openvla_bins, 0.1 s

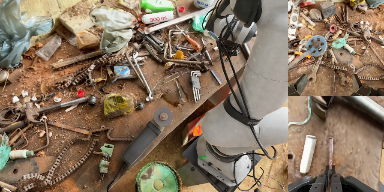R 401 -209 1137, -1 41 91, 68 67 -30, 8. L -462 282 502, -31 5 95, 70 -66 27, 89. Camera 970, 0 -41 -91

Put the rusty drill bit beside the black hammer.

128 128 128 128 128 128 0 128 128 128 128 128 128 254
